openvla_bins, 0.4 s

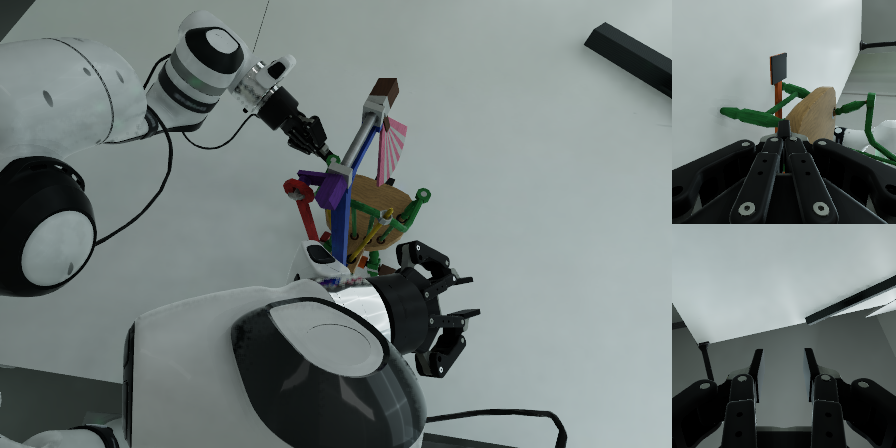R 150 85 424, 78 -1 63, -14 -98 16, 34. L -15 -137 752, 72 64 28, 43 -9 -90, 1. Camera 756, 1 -45 -89

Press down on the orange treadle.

166 126 133 138 120 189 115 189 143 122 136 119 134 1
